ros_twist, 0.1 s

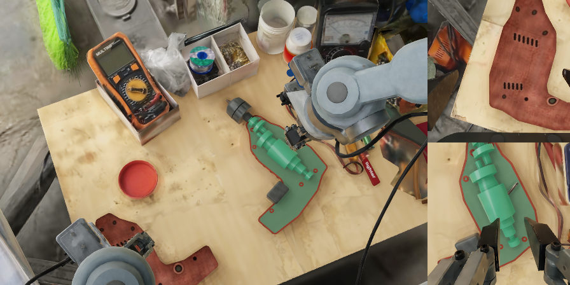R 377 -204 98, 14 1 -99, 7 -100 0, 26. L 300 181 105, 27 9 -96, 33 -95 0, 100. Camera 124 73 1014, 32 -14 -94, -39 -92 0

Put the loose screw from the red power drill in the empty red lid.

right_twist: {linear: {x: 0.017, y: -0.005, z: -0.012}, angular: {x: -0.02, y: -0.04, z: -0.18}}
right_gripper: {position: 0.020}
left_twist: {linear: {x: -0.006, y: 0.014, z: 0.025}, angular: {x: 0.04, y: 0.01, z: 0.18}}
left_gripper: {position: 0.101}
